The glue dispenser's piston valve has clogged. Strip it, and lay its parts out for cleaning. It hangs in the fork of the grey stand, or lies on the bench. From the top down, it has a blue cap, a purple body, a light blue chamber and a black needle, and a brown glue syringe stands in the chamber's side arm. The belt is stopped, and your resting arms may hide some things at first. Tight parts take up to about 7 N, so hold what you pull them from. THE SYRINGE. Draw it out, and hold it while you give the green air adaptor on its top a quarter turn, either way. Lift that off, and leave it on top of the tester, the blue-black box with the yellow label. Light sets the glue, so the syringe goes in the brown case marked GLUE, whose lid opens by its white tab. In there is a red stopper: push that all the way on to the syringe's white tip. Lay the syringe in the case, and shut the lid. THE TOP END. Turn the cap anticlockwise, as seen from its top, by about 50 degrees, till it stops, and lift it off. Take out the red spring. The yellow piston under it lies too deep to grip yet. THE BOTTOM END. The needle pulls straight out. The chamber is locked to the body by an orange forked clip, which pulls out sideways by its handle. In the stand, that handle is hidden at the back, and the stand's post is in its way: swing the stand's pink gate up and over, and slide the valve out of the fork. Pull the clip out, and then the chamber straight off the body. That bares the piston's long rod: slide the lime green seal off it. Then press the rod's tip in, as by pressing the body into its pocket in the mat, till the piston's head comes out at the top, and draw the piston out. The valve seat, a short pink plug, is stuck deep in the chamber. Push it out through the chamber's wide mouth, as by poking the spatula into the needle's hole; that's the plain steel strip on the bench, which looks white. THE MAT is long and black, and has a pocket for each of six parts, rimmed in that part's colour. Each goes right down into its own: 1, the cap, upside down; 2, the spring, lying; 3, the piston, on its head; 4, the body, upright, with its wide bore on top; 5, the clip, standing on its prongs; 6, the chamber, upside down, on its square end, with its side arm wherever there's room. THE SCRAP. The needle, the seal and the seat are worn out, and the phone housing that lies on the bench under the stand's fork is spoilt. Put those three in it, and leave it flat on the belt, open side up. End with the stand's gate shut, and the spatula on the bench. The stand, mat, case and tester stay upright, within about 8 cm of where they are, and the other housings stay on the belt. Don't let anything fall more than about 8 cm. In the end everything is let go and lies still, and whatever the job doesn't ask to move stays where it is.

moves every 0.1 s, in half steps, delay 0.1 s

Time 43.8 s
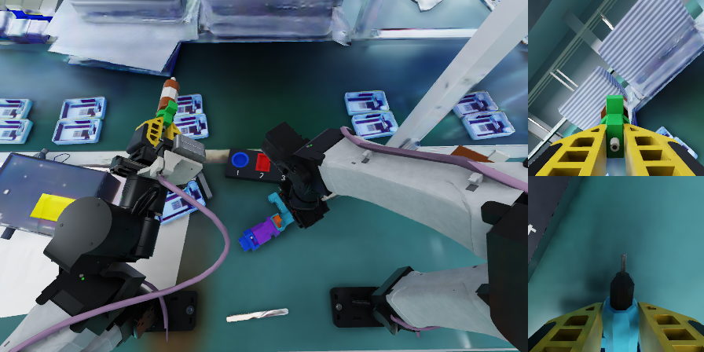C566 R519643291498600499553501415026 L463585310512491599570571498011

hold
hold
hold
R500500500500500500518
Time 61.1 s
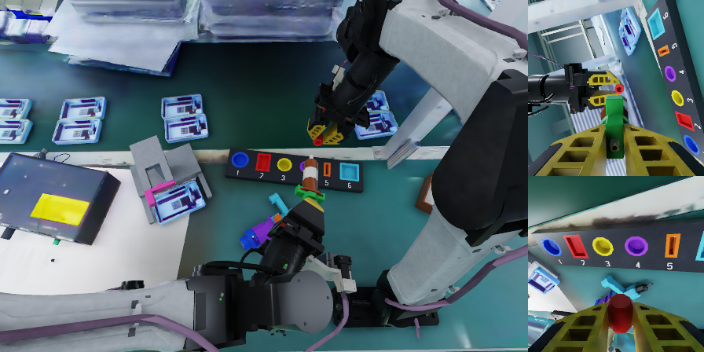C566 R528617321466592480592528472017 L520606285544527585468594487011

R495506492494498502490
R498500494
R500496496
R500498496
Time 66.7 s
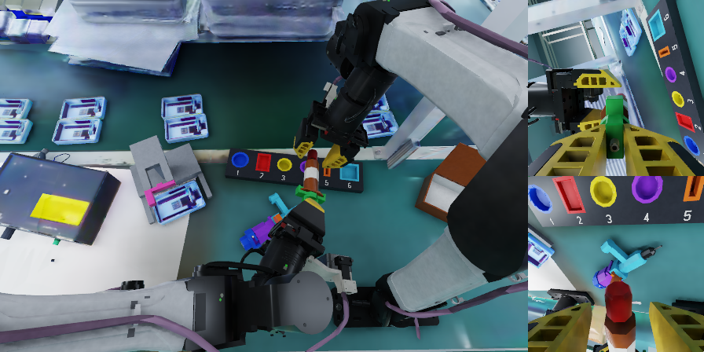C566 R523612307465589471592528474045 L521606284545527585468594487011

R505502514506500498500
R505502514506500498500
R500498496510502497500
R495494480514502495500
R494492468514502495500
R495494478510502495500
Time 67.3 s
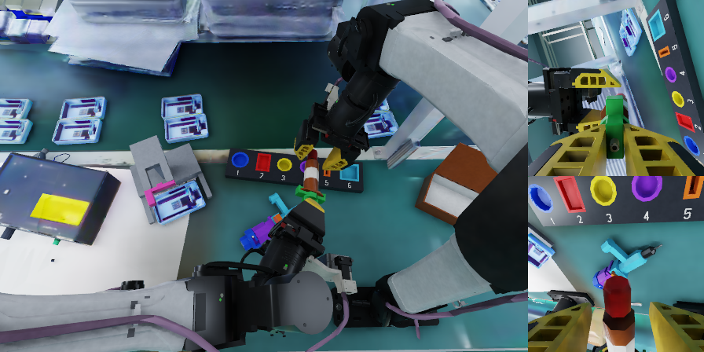C566 R523612305465590475592529474045 L521606284545527585468594487011

R497500486508504495500
R501508490504504494500
R499508486504504494500
R499504486506504494500
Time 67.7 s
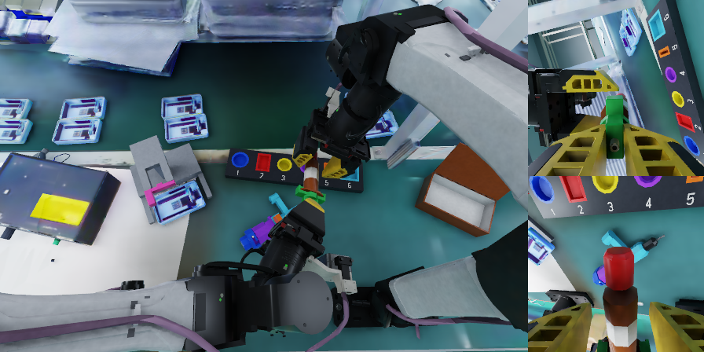C566 R522610301465591479592529474045 L521606284545527585468594487011

R499502488506504494500
R501502488506502494500
R501504490506502494500
R500506494504502494500
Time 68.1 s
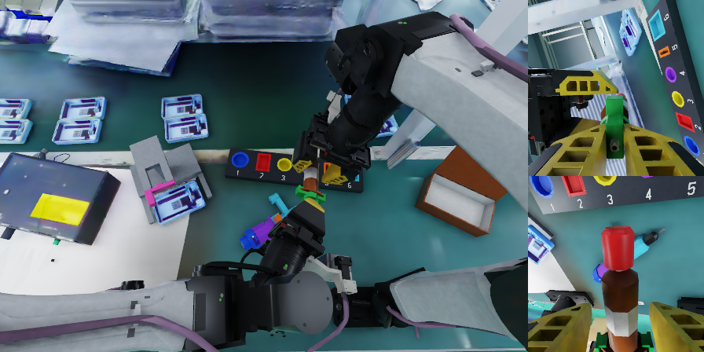C566 R522609297466592482592529474045 L521606284545527585468594487011

R502506500504502494500
R502508504
R502510504
R502508504
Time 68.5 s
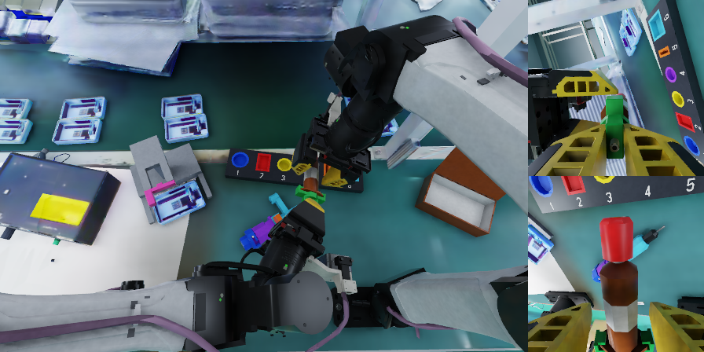C566 R522609297466592483592529473045 L521606284545527585468594487011

R502508504
R502506504
R502504502
hold
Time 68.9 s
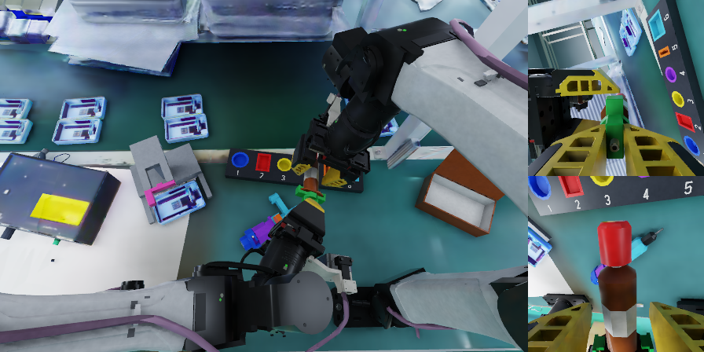C566 R522610297467593484592528473045 L521606284545527585468594487011

hold
hold
hold
R500500500498500500463
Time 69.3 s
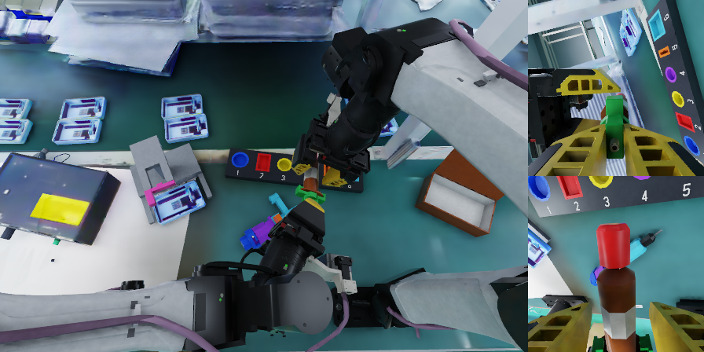C566 R522610297468593484592527473045 L521606284545527585468594487011

R500500500498500500463
R500500500498500500481
R500500500498500500485
R500500500498500500485
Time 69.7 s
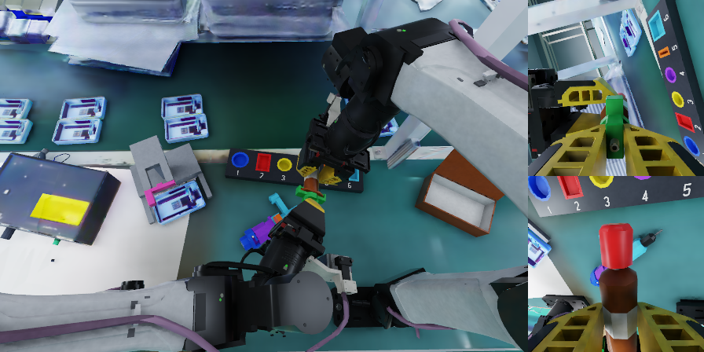C566 R522610297468593484592527473024 L521606284545527585468594487011

R500500500498500500485
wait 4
R502500500500502506490 L500500500497498486490
R502500502501504512490 L498500500496494472490
R500500500503504518490 L498500500493492459490
R498500500504506524490 L496500502491490451490
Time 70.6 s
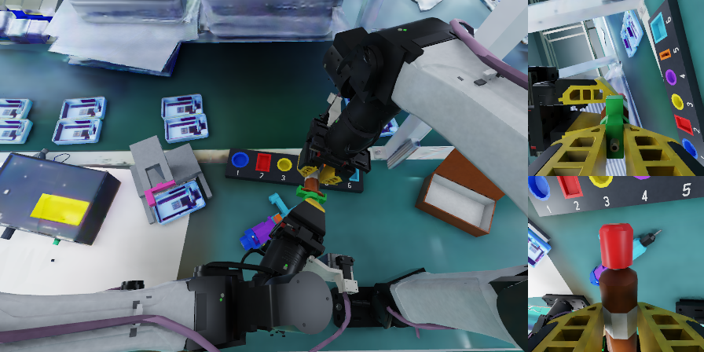C566 R522610297467593483592528473024 L521606284546526585473595485011

R494496500506506526490 L494498502492488447490
R492492499508506529490 L494494502490486443490
R490492501508504529490 L490494501490484443490
R488492501508502531490 L490494503490484443490
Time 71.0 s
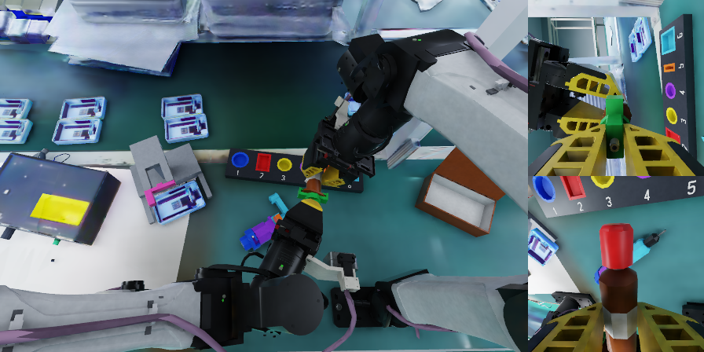C566 R523611297459590485588536470024 L522607284547520586494598480011

R488492501508502531490 L488494503490486443490
R486490501510502531490 L488494501490486441490
R486490499510502531490 L488492501490486441490
R486488499510502531490 L488492501490486441490
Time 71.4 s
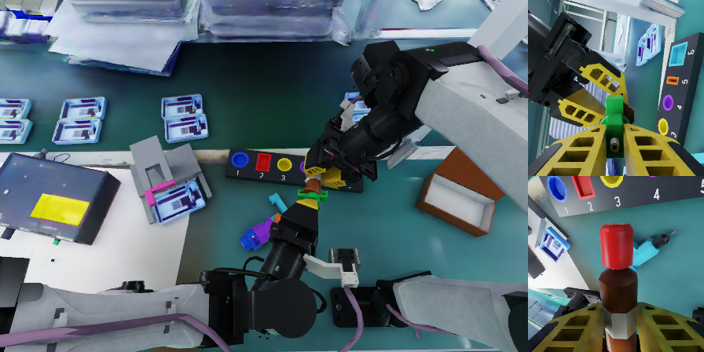C566 R523611297449585488583545468024 L522607284546513588518595476011

R488488499510502531490 L488492501490486441490
R488488499510502531490 L488494501490488441490
R488490499510502531490 L488494499490488443490
R486488499510502531490 L488494499490490443490
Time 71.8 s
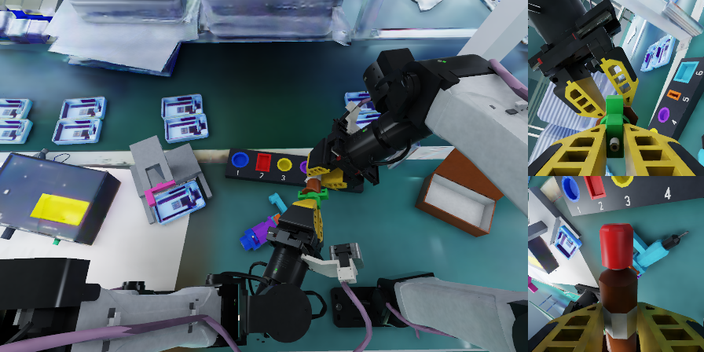C566 R523611298440580491577554467024 L522607285542506590542587474011

R486488499512500531490 L488494499493492457490
R488488499512500531490 L488494499496496472490
R488488497512500529490 L487492487497500484490
R490490497512500527490 L487494479499502490490
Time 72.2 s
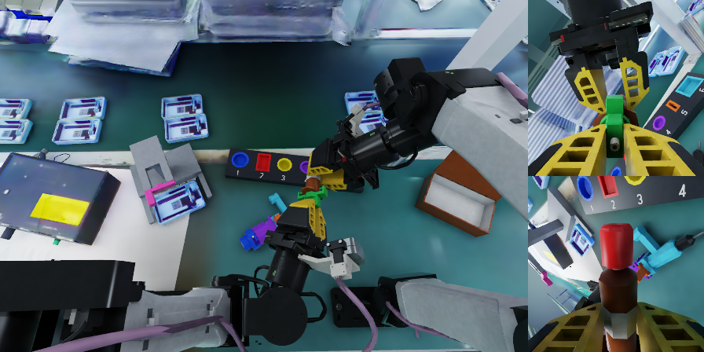C566 R523611298431572494569563465024 L521606285538502592558577474011

R492492497513498521490 L488494473498502494490
R492492501513498517490 L489494481498502494490
R492490505515498515490 L489494483
R492488503515498517490 L487498485
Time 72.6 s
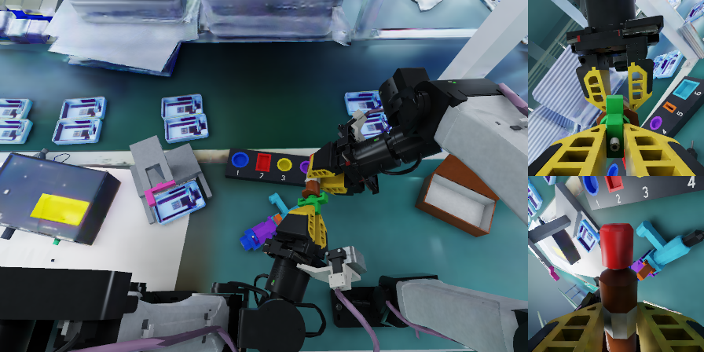C566 R522611297427568494565567464024 L521605281538501592561575474011

R494488504513500519490 L487502481
R494486504513500519490 L487502481
R492486503513500519490 L487504483
R492486501513498515490 L489506489
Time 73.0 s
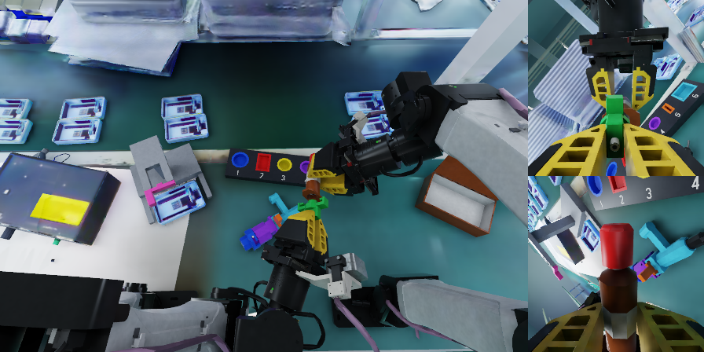C566 R522611297424565496562570464024 L521603279538500592563573474011

R492486501513498513490 L488508495502502506490
R492486501513498511490 L490510499502502506490
R492486501511498511490 L492510497502504506490
R494488502509498509490 L492512497501504508490
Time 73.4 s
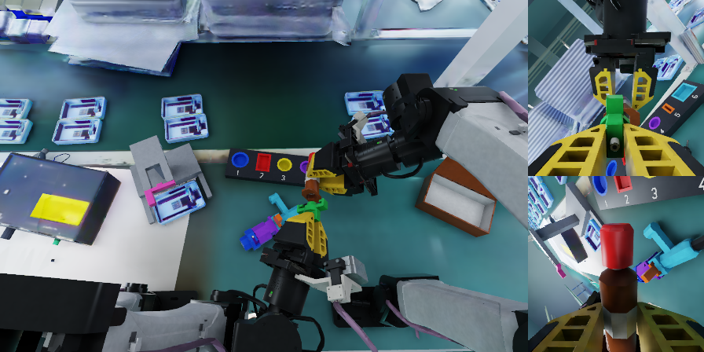C566 R522611297422562497559573466024 L520603278538500593564572474011

R496492504506500506490 L492512497501504510490
L494510498501504508490
L498506498502504506490
L500504498
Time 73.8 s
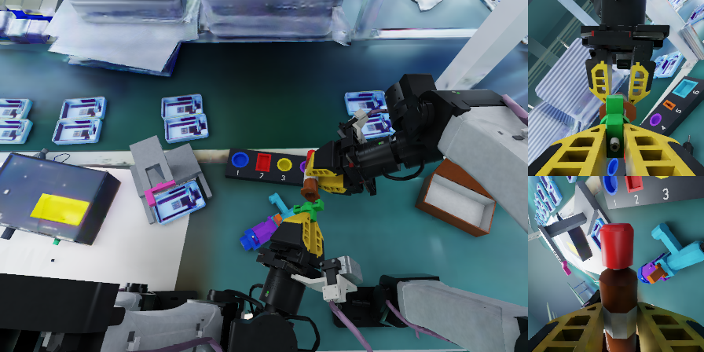C566 R521610297420560499557576468024 L519604278538500593563574474011

hold
L504500498
L504500498
hold
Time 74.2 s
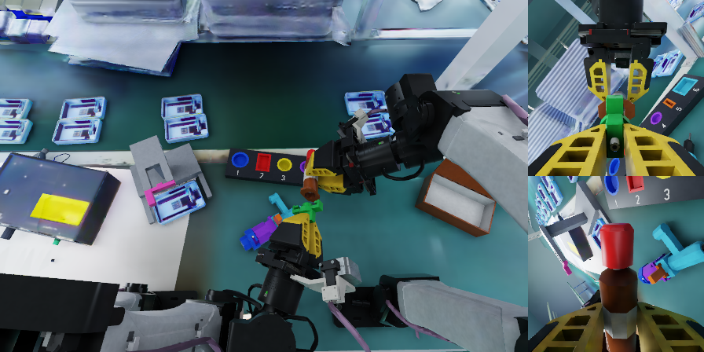C566 R521609297420560499557576468024 L519604278538500592561575474011

hold
hold
hold
hold
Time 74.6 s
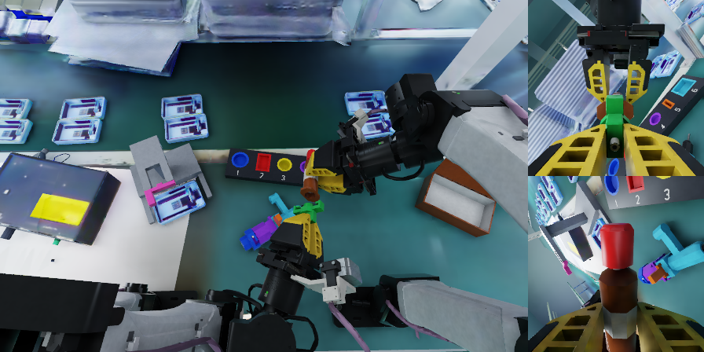C566 R521609297420560499557576468024 L519604278539500592561575474011

R514512495507488490490
R527522492513478483490
R535526490515472479490 L486496527494500498490
R537524490514470477490 L472490552490502497490
R537518492516470477490 L461488574484504495490
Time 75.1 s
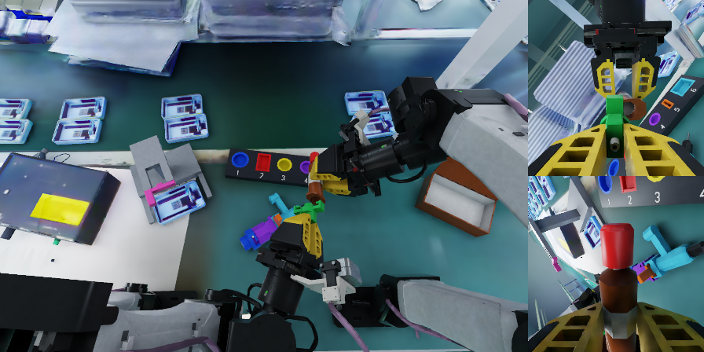C566 R524612296423563497562575476024 L518603279540501592561575473011

R531514492513474481490 L470498560486504497490
R533512488511474481490 L475518550484510503490
R537512484509472479490 L470530552479512509490
R541512485509470479490 L458528563475512508490
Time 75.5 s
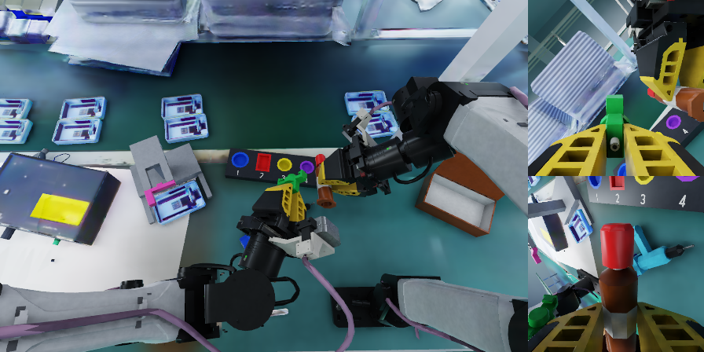C566 R528613295428569493569571489024 L511600290539505592564570469011

R533510486507476482490 L469520544480508505490
R537508484505474482490 L472526536477512510490
R541506481507472480490 L467534538475512516490
R549504481507470478490 L448524553473508514490
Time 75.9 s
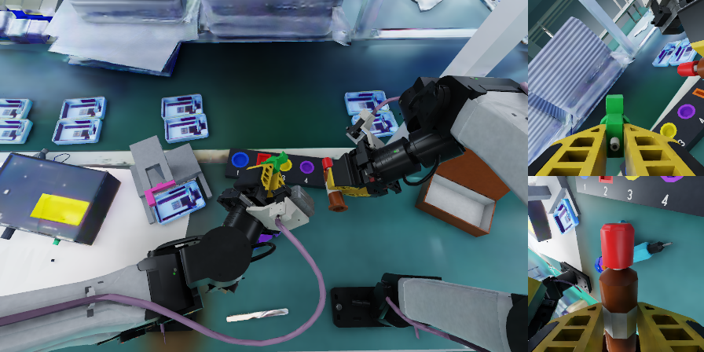C566 R533614293433574490574567500024 L504601299541514590562568461011

R539504483505474482490 L466512536480506507490
R545502481505474480490 L472504530479508509490
R552502479505472480490 L468496532479508511490
R561500480508470476490 L447484547479502513490
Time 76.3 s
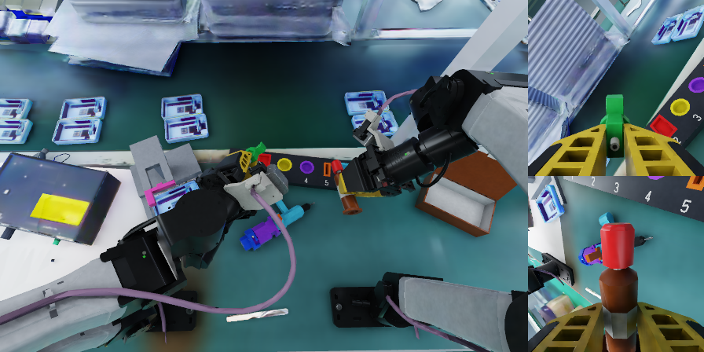C566 R539615292440579488578561511024 L494604306539526588558567454011

R547500481505474482490 L462480533485504509490
R553500482505472480490 L464484526483506513490
R559502482505470480490 L456490525481506517490
R573502483507468478490 L435480536481500517490
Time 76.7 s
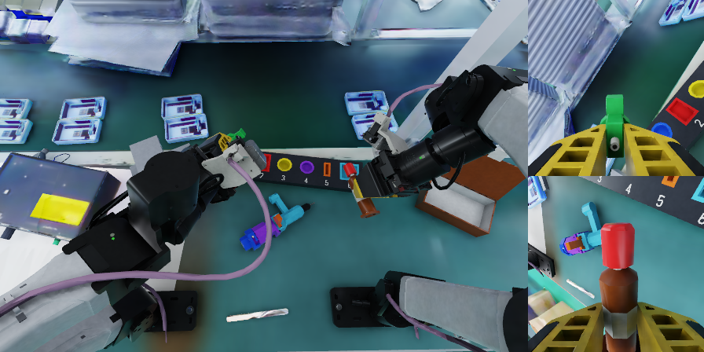C566 R546615291447584487581554521024 L485602312535536586555566449011

R555500484503474482490 L454478527487500511490
R559504484503472482490 L457482519485502513490
R567508486503470480490 L451486517481502515490
R581510487505468478490 L428480527479496517490
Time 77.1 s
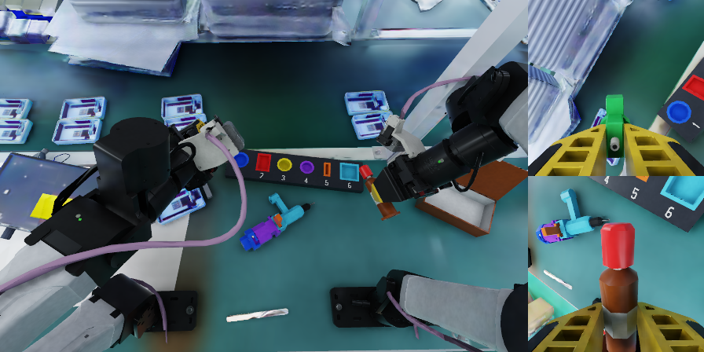C566 R555616290455588489583547532024 L475600316530546584553565445011

R563508488501472482490 L448482521485498511490
R563512490501470482490 L451492513483500511490
R571514495503468482490 L441500508479500511490
R584518500505466480490 L423494515475496512490
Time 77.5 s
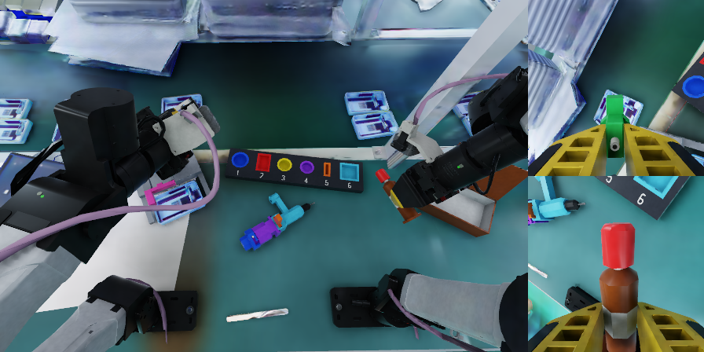C566 R565617289463592488582538543024 L463599319522557579551563441011

R570514501503472484490 L443488514483496509490
R570518503503468482490 L449494507481500509490
R576520503505466482490 L442502500477498508490
R590526504507466480490 L420504503473494508490
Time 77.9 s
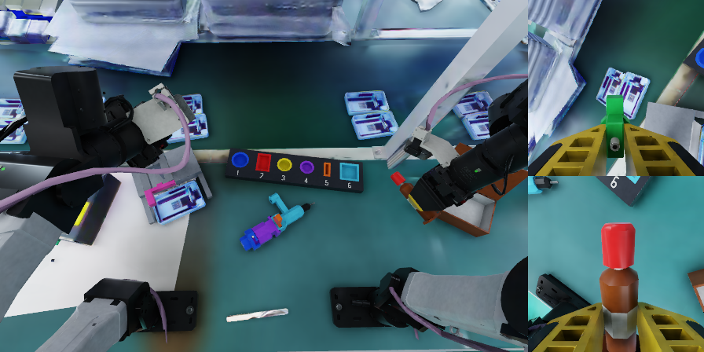C566 R575620290470595489579531553024 L452599320515566573551558437011

R570518503503472482490 L442500502482496505490
R570520507503470482490 L446506496480500503490
R576522507505468480490 L443510490476500502490
R588528510505466478490 L422510493472496502490
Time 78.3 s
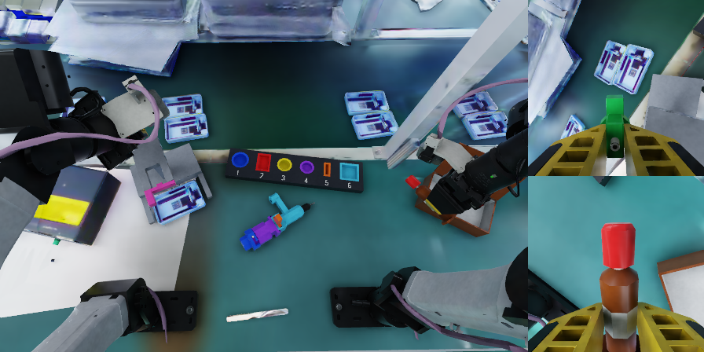C566 R584623290476597491575524561024 L442601320510574567553553434011

R570522505503474482490 L444506494480498501490
R570522509503472482490 L451514487478500499490
R574524509503470480490 L447520480476500496490
R586528510505468478490 L429524479472498496490
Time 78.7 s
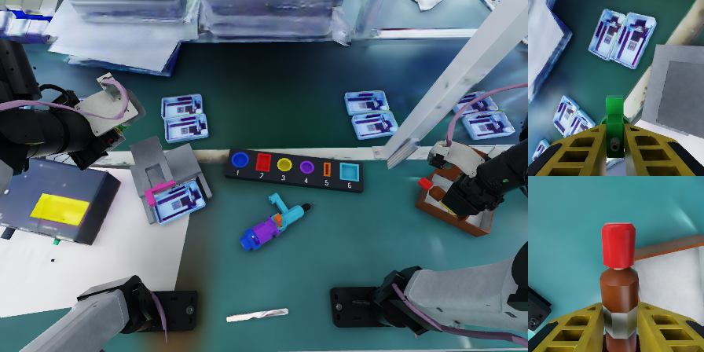C566 R594627292485599495569514571024 L430604318506582556556544430011

R570522509501474482490 L445516484478498497490
R567522511503474480490 L451520479478502495490
R569522513503472478490 L450522475476502492490
R579526513506472476490 L434530469473500490490
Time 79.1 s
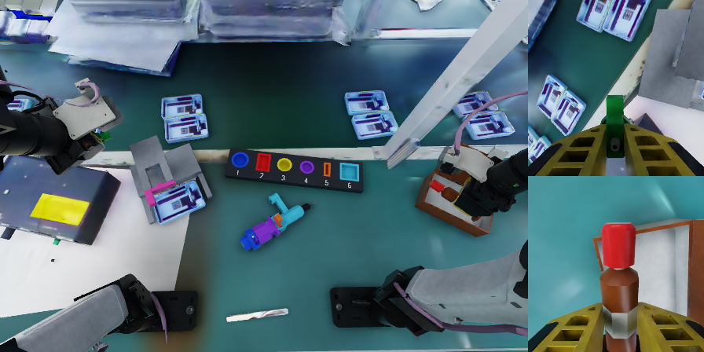C566 R602630293492600499563506578024 L421607315505588547558536427011

R564524506501478482490 L451524477479500491490
R542518503497484488490 L460526471479504489490
R520512497493488491490 L458528465477504486490
R512508495492492495490 L449534460475502484490
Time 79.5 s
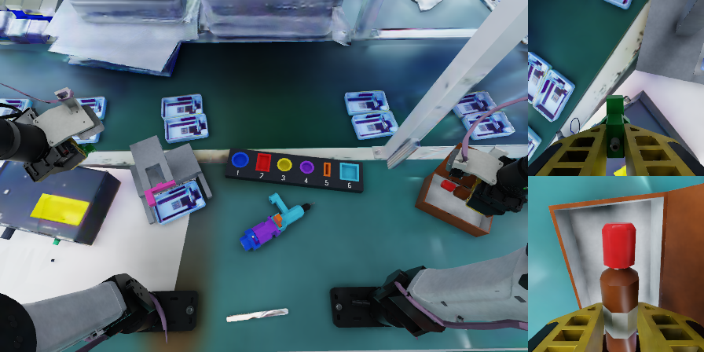C566 R610632296500600504556497583024 L411612310507593536561524425011

R509508493490494497490 L460530467479502487490
R507508492490496497490 L474526468481504485490
R506506494492498497490 L480520471485504487490
R504502496494498498490 L476518472485502487490
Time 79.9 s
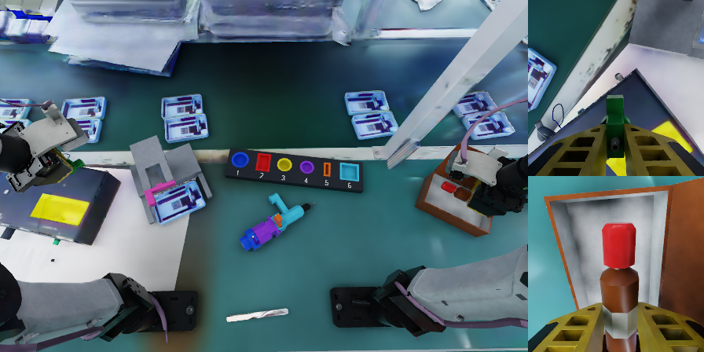C566 R611634295501600501554499584024 L404617306511596527562514423011

R504498498 L480520473487502487490
L486516477489502487490
L487512481489502489490
L491510483491502489490
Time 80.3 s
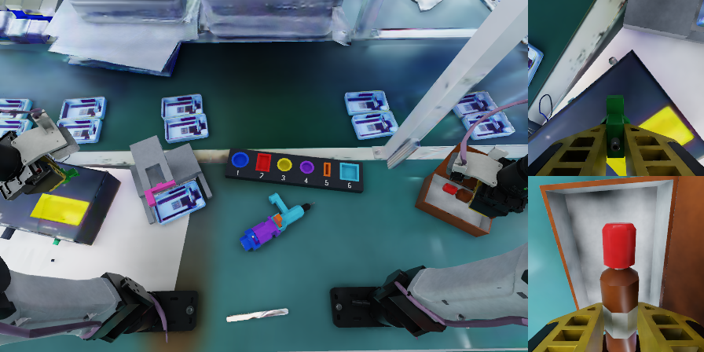C566 R612633294502600500554499584024 L400620303515596522563509423011

L491510483491502489490
L491510481491500489490
L489510481489500489490
L493508485491500491490
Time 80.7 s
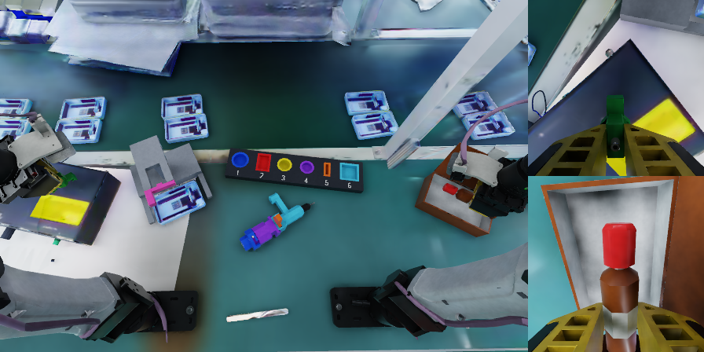C566 R612633294502600499554500584024 L399622301516597520562506422011

L497504488493500491490
L501502488492500493490
L503502488492500493490
L501502490492498493490
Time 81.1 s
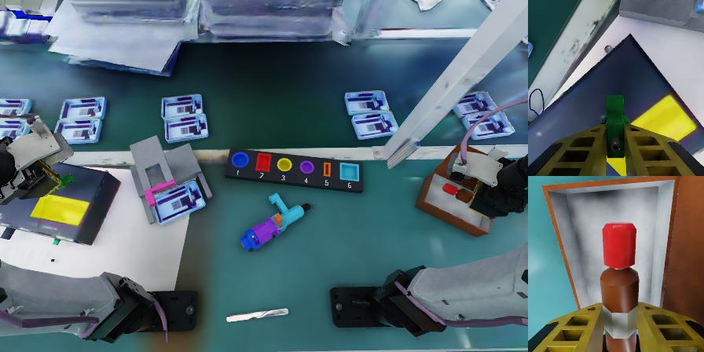C566 R612633294502600499554500584024 L398622301517597520562505422011

L501502490492498493490
L501502490494498494490
L501502492496500496490
L502502494
